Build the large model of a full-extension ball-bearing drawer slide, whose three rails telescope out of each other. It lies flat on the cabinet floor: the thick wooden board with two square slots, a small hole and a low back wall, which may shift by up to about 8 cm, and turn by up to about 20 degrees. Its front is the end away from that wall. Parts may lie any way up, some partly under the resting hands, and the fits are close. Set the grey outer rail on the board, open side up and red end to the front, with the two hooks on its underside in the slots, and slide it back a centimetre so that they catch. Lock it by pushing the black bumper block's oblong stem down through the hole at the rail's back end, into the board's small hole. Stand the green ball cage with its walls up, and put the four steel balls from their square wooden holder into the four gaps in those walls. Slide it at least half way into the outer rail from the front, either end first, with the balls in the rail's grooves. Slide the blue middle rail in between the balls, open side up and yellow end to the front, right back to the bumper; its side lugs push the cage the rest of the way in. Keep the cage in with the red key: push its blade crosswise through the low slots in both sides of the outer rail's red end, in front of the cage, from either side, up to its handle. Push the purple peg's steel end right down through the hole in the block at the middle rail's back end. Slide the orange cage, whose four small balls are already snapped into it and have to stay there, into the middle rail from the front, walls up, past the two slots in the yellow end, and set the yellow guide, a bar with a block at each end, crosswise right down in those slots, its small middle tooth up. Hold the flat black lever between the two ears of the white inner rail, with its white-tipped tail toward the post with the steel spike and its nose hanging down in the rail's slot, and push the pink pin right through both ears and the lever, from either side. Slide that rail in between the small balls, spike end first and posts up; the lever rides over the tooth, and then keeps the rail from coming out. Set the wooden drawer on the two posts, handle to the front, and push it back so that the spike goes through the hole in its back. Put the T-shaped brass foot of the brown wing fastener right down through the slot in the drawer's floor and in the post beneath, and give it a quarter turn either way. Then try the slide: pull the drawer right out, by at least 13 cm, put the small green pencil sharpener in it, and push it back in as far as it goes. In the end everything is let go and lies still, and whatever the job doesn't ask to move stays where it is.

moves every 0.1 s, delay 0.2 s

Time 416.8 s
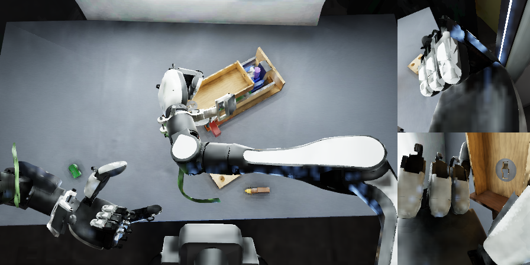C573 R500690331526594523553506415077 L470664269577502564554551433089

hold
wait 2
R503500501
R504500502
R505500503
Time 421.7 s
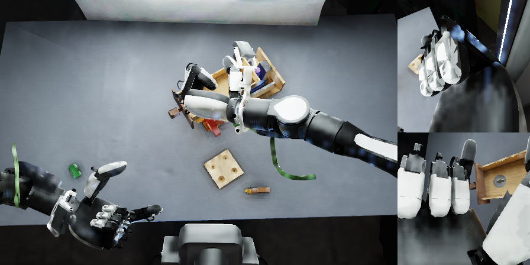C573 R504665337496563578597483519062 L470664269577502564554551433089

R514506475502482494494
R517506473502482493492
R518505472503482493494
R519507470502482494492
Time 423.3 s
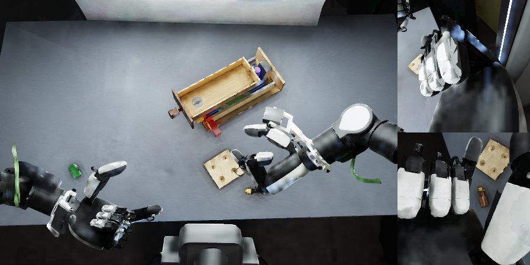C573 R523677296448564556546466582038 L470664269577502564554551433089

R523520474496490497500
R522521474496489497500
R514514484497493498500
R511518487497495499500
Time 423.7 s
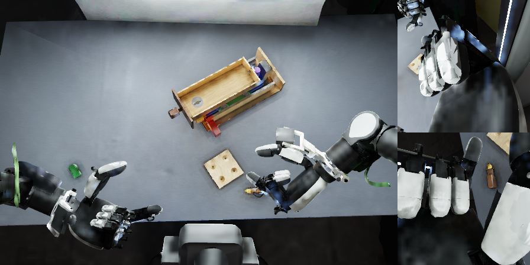C573 R532684285442568545532468589038 L470664269577502564554551433089

R510524485497494499500
R511528483496494498500
R508521487497496499500
R503519493498498500500
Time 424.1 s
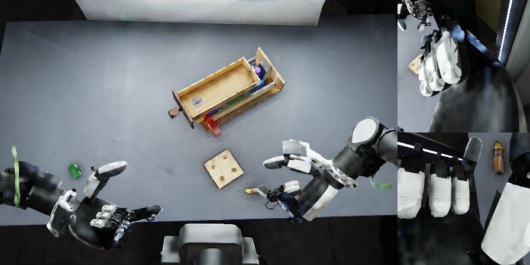C573 R537691280440570538524470593038 L470664269577502564554551433089

R501518497
R499516499
R498514499
R498511499
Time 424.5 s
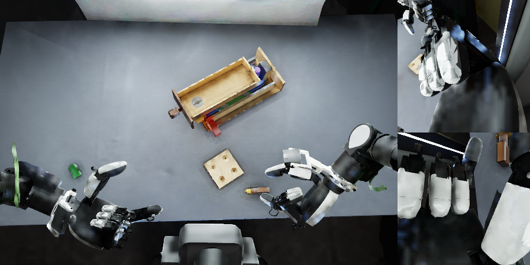C573 R539698277439571534520472594038 L470664269577502564554551433089

R499510499
R499509499
R499509500
R499509500
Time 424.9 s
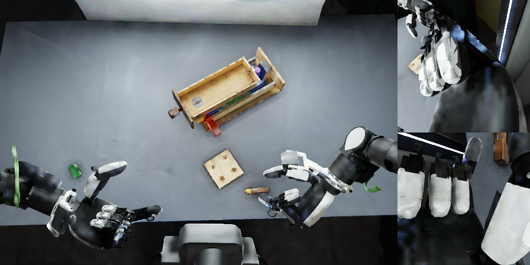C573 R539702277439571534520472594038 L470664269577502564554551433089

R499506500
R499503499
hold
hold
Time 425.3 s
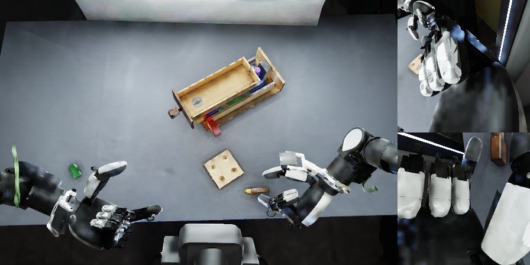C573 R538704277439571534520472594038 L470664269577502564554551433089

hold
R500504499
R501508498501499500500
R501511498
R500510499
R499509500
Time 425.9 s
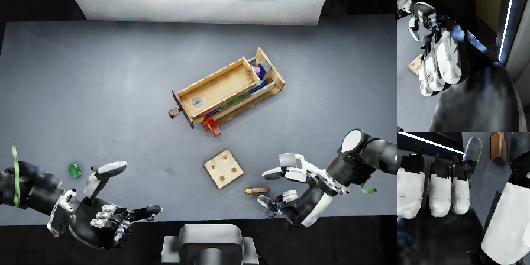C573 R539706276438571534520472594038 L470664269577502564554551433089

R499508500
R500509500
R500509500
R499506500
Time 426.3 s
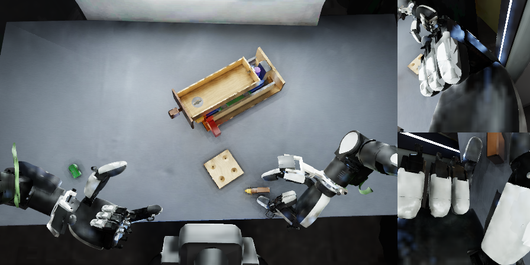C573 R539709276438571534519472594038 L470664269577502564554551433089

R499503500499500500464
R500501500499500500464
R500501500500500500480
R500500500500500500493
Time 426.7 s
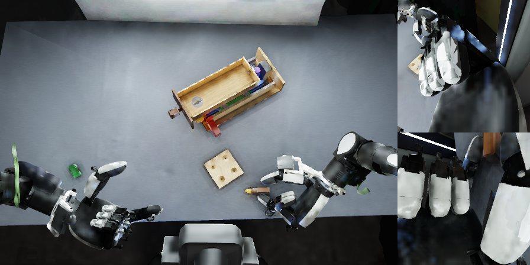C573 R539711276438571534519472594017 L470664269577502564554551433089

R500500500500500500493
R500500499500500500493
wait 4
R500489500 L498505515496496503500
R500478500 L497510529492491505500
R500477501 L497508526495492504500
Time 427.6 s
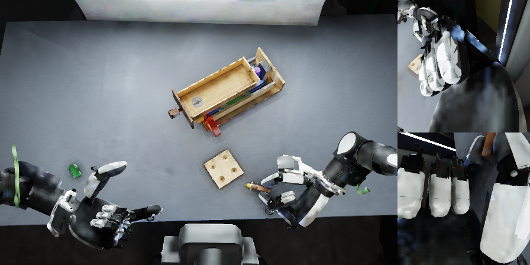C573 R539711276439571534520472594011 L470664269577504564554551432089

R498474509502503502493 L496508526496493504500
R493470514502506502493 L496510528494492505500
R491467516502507503493 L496509530495492505500
R488467520502508504493 L496509530495492505500
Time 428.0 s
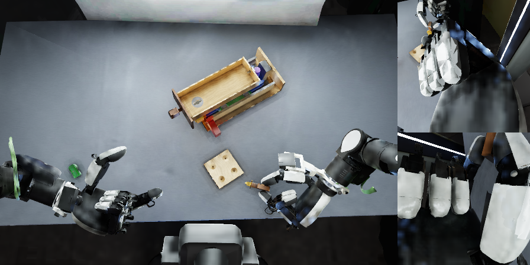C573 R537703277439571535522472594011 L469668279569517571558547433089

R488470523502510504493 L496509530495491505500
R485470525502511505493 L496510530495491505500
R491480517501507503493 L498505519497495503500
R491481517501507503493 L498505520497495503500
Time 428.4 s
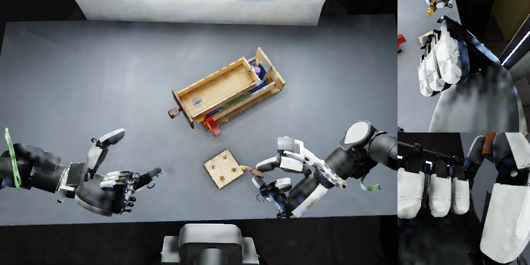C573 R532692284440568543534473590011 L467672291558529576562546436089

R488479522500510504493 L497508525494493504500
R485474527501512506493 L496509530495492505500
R491483518501508504493 L497505519498495503500
R492484518500508503493 L498506520497495503500
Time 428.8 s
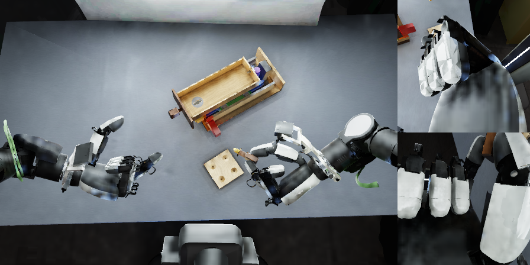C573 R528684292443565550546475585011 L466675300549538579565544438089

R490481524499511504493 L497509527493492505500
R487477526500512506493 L497508530495492505500
R489478527499513506493 L497508532496492505500
R489478528497514506493 L497511534494491506500
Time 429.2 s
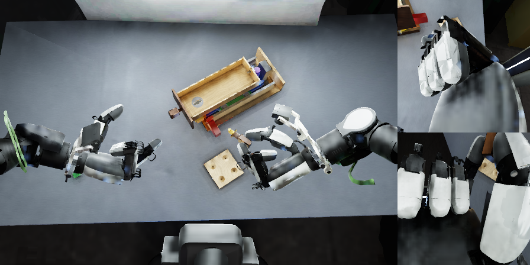C573 R524678300447563557559478578011 L465678309538548579569543441089

R491481524498512505493 L498508530495492505500
R492482523498511505493 L498508530495492505500
R492482525497512505493 L497511534494491506500
R492483523497511505493 L498508531496493505500
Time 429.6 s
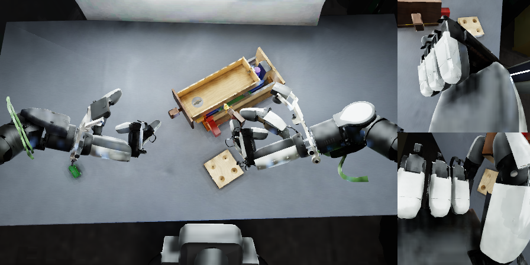C573 R520671310454562563573485567011 L463682320524558578572543446089

R493485522497511505493 L499508531495493505500
R493486522495512506493 L498511533493491505500
R493487519496511505493 L500508530496493504500
R494489519496510505493 L501509530495493505500
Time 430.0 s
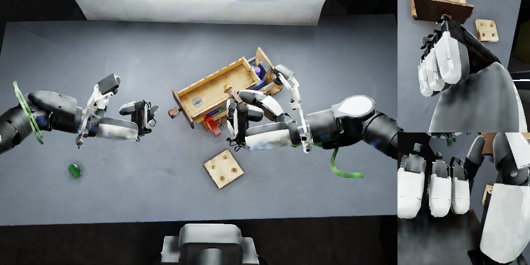C573 R519666320461563567584493555011 L461687332509568573575543450089

R494490520494511506493 L499511534493491506500
R494490518495510505493 L501508530495493504500
R496492519494511505493 L502509531495493504500
R496493520493512506493 L501512533493492505500
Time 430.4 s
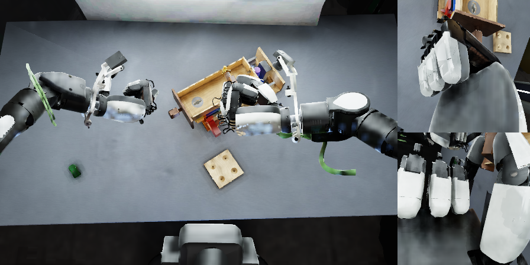C573 R517662327467566567591503541011 L459691344495574567578544456089

R496494515495509505493 L503509527495494504500
R496496516493510505493 L506504513498498502500
R497497519490513506493 L505502502
R497498521489514507493 L502501500
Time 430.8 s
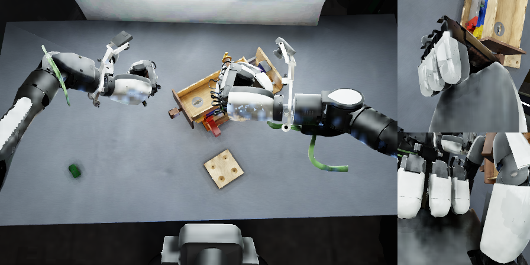C573 R516660334473571565596513526011 L458694355484579560580546461089

R496499519489513507493
R496501516488513507493
R495502514487513507493
R495503512487512507493
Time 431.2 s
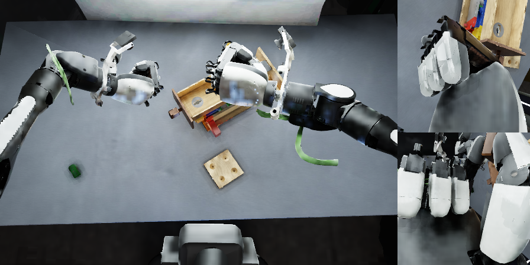C573 R516660341478578558597524505011 L459695355484579559579546460089

R494504511487512507493
R494505508486511506493
R493506506485511506493
R493506504486510506493
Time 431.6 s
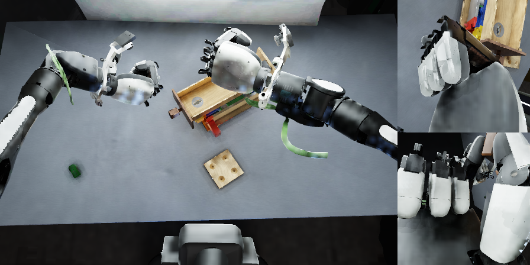C573 R515663346479587546593532482011 L459695355484579559579546460089

R492506502485510507493
R491507500485510507493
R490507498485509506493
R488508495484508506493
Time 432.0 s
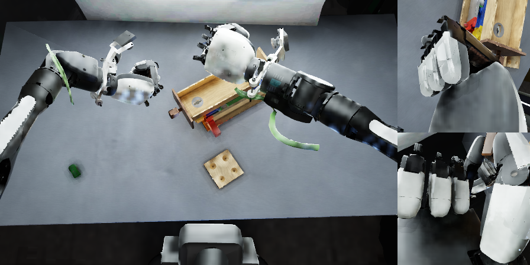C573 R514666347477593529586534461011 L459695355484579559579546460089

R487507494484508506493
R486507492483508506493
R485507490483508506493
R484507488483507506493
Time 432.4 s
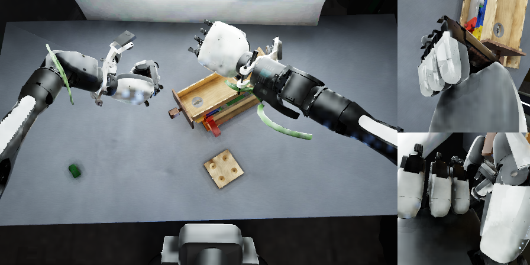C573 R511670345472595511577529443011 L459694355484579559579546460089

R483507486483507506493
R483506484484507505493
R483505483484506504493
R485505485487504501493
